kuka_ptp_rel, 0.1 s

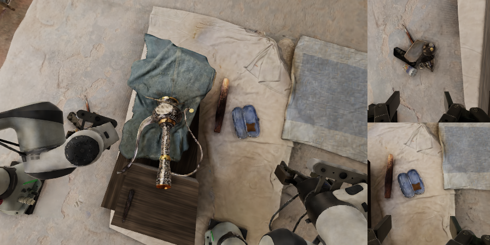R joints -7 -64 -6 -163 -1 125 -10, 344 -532 392, 46 -1 -89, 0 -100 2, 87. L joints -11 -7 -48 -133 10 112 -63, 260 148 229, 7 36 -93, 1 -93 -36, 70. Camera 277 -207 1045, 16 5 -99, 27 -96 0

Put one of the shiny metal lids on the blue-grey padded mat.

R: GRIP(87.8)
L: PTP_REL {A1 -0.31, A2 5.13, A3 1.54, A4 1.39, A5 5.25, A6 0.22, A7 -2.50}
L: GRIP(70.0)
